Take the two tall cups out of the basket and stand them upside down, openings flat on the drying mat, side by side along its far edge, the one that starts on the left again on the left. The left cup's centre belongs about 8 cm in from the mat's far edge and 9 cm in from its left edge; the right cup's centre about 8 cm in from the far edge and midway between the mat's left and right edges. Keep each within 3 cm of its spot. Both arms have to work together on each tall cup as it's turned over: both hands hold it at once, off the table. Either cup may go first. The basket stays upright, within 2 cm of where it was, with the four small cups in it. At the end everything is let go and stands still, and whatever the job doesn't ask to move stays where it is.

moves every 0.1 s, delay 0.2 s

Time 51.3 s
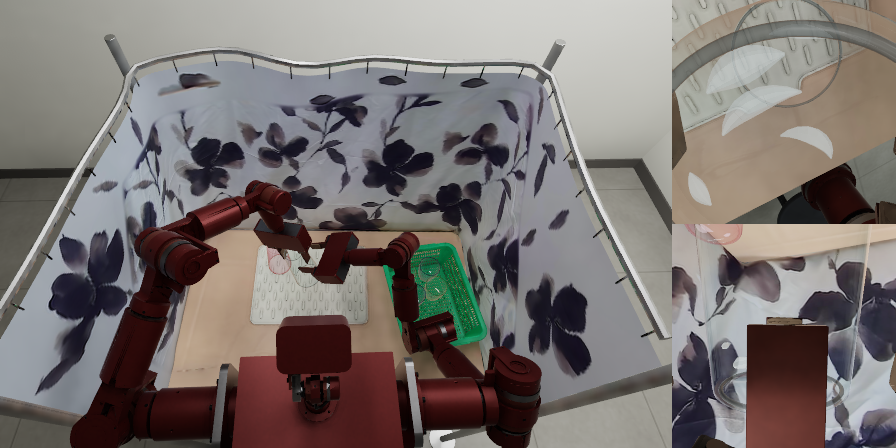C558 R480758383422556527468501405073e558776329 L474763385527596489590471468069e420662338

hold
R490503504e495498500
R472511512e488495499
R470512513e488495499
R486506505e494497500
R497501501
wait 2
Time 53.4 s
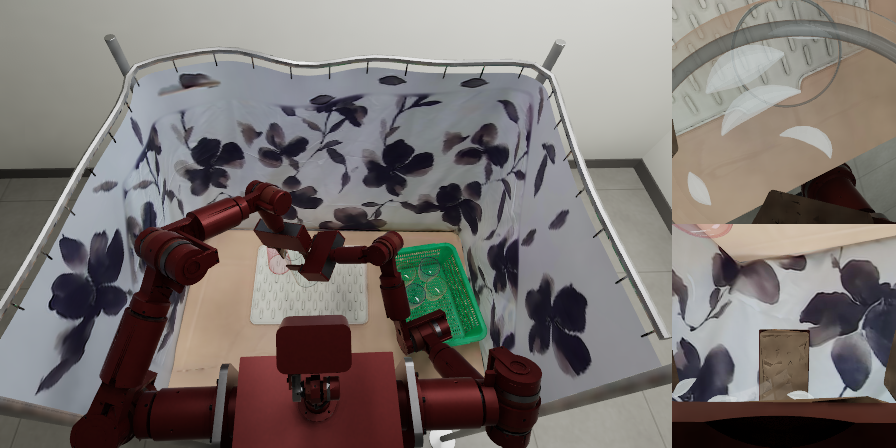C558 R471762386422557527468500405070e554775328 L474763385527596489590471468075e419662338

hold
hold
L496486502e495495497
L489459506e490485491
L488454506e490484490
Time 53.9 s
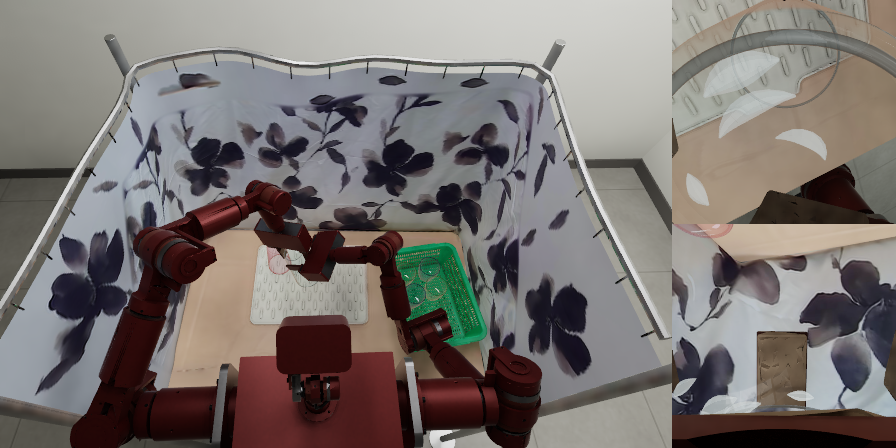C558 R471762386422557527468500405070e555775329 L474762385527596489590471468075e418662338

L493477502e495492495
L498496500
hold
hold
hold
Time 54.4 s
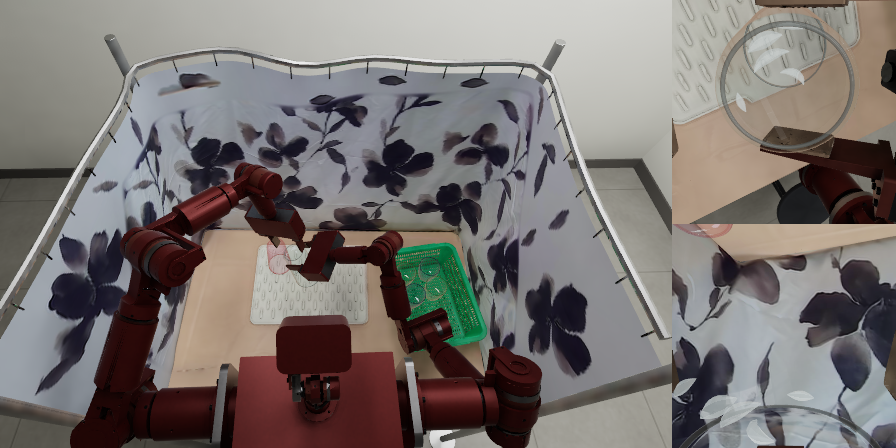C558 R471762386422557527468500405070e556775329 L470749387527596489590471468075e416657335

R499501501e501501500
R496507506501498503490e503504497
R494514513502496506490e506508493
R495521519502497508490e509511491
R498527524503499510490e512514488
R503533529503502511490e514515486
R510539533503505510490e514515485
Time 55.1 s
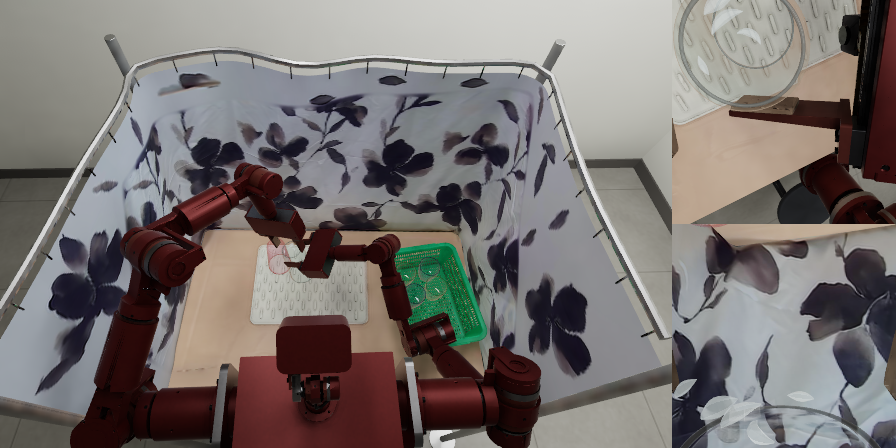C558 R468769393416548525472500404070e558778326 L470749387527596489590471468075e416657335

R518544534503509509490e513514484
R524546532502511506490e512513485
R526544527501510503490e510510488
R523536520500509502490e508507491
R515522512500506501490e505504494
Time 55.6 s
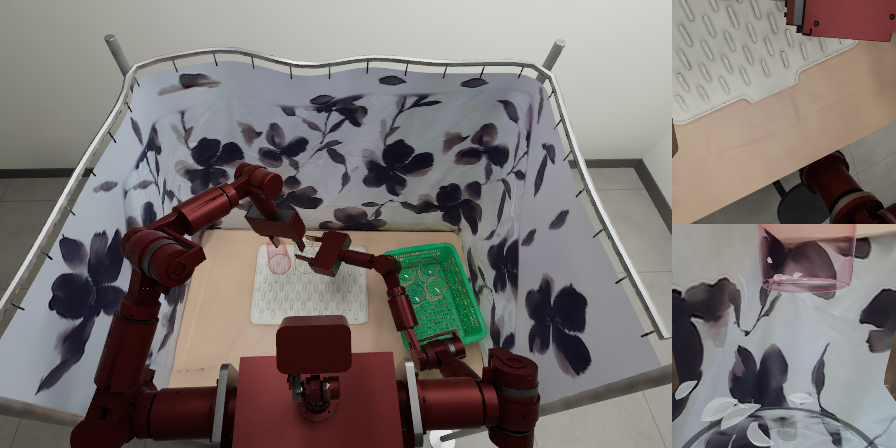C558 R475792411414533539459500409070e565785319 L470749387527596489590471468075e416657335

R506509504e502502498
hold
hold
hold
hold
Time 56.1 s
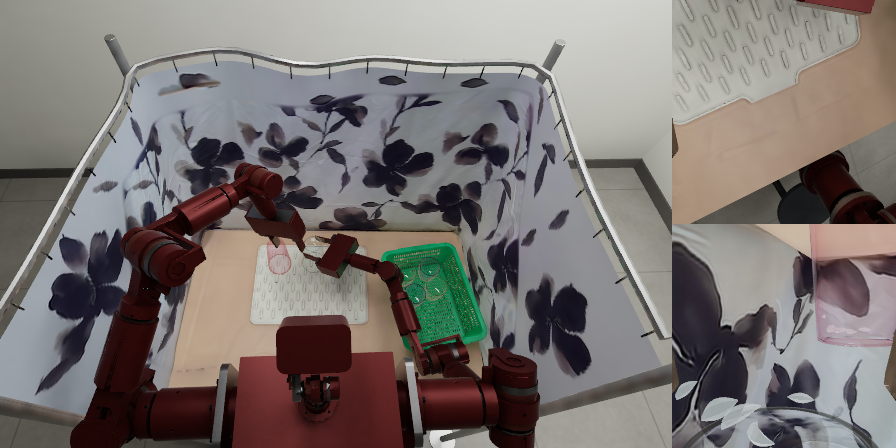C558 R481800416416532545453499412070e568787317 L470749387527596489590471468075e416657335

R496504501
R492509503
R493509502
R496507501
R498505501
R499504500
R499502500500500500514e505501502
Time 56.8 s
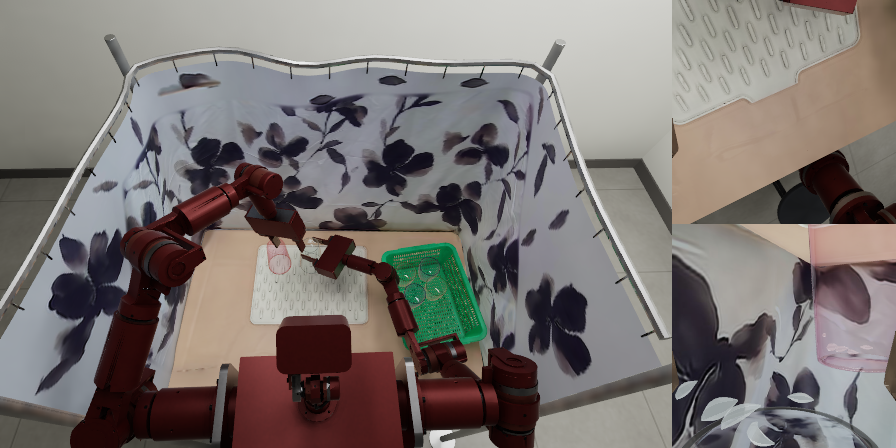C558 R478804416416532545453500412070e566786317 L470749387527596489590471468075e416657335

R499500500500500500505e506501502
hold
hold
hold
hold
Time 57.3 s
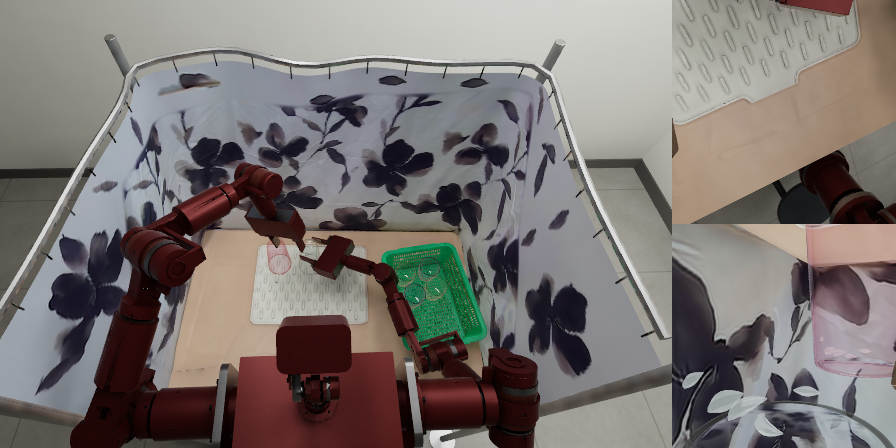C558 R477804416416531545453500412075e567787318 L470749387527596489590471468075e416657335

R504497498
R507494496
R508493495
R508493495
R508494495
R508494495
R509493495
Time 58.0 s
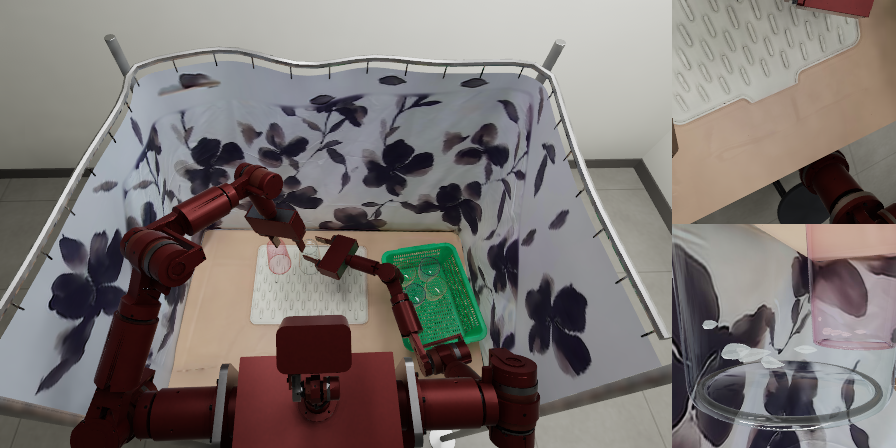C558 R481800414416531545453500412075e570788316 L470749387527596489590471468075e416657335

R508493495
R508494495
R508493495
R505497497
hold
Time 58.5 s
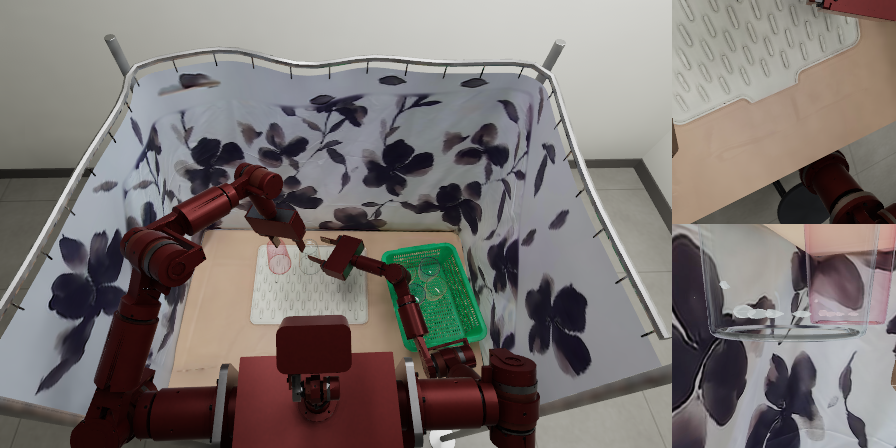C558 R485796412416531545453500412075e573789315 L470749387527596489590471468075e416657335

hold
hold
hold
hold
hold
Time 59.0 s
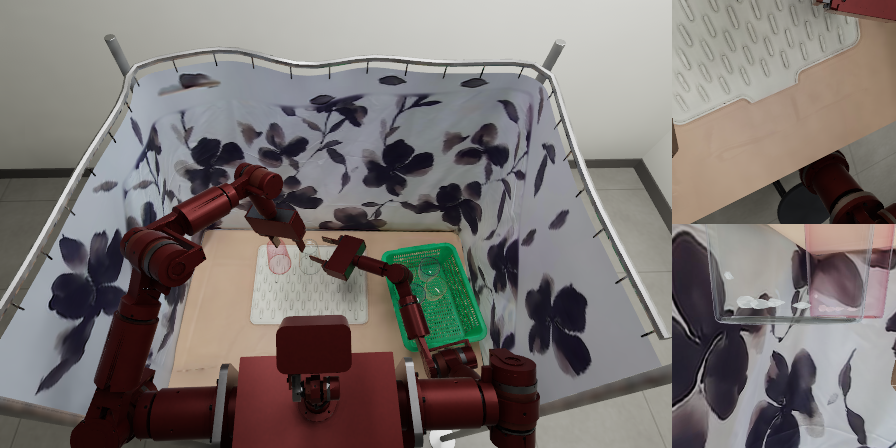C558 R486795412416531545453500412075e574790314 L470749387527596489590471468075e416657335

hold
hold
hold
hold
hold
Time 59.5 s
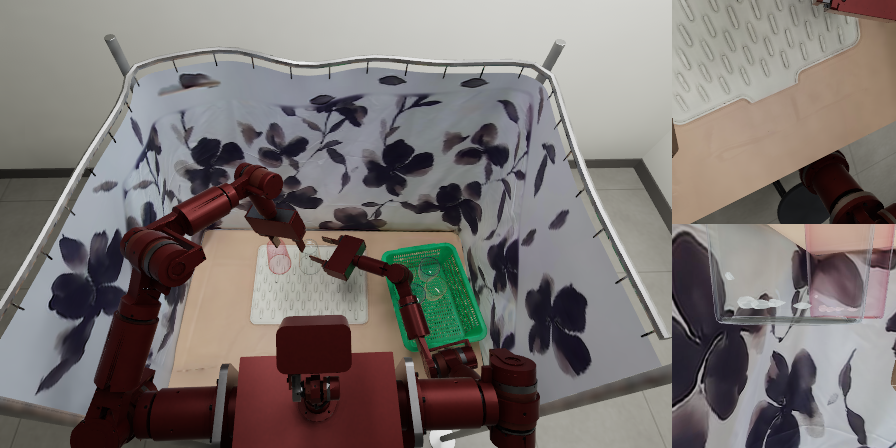C558 R486796412416531545453500412075e574790314 L470749387527596489590471468075e416657335

hold
hold
hold
hold
hold
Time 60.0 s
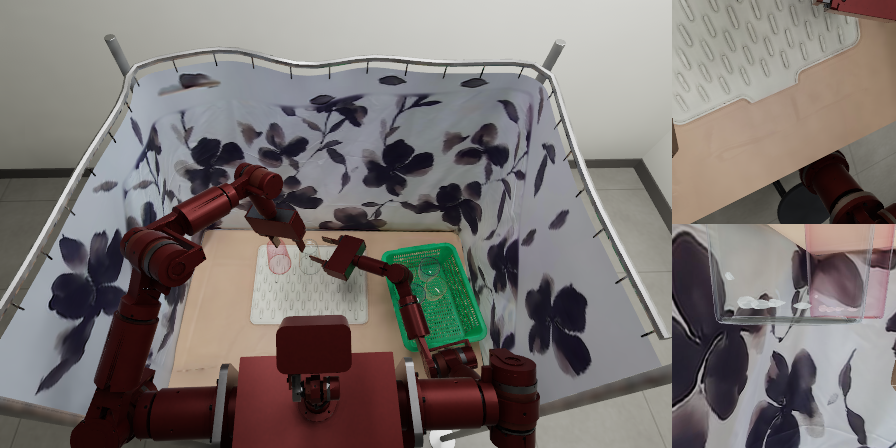C558 R486796412416531545453500412075e574790314 L470749387527596489590471468075e416657335

done
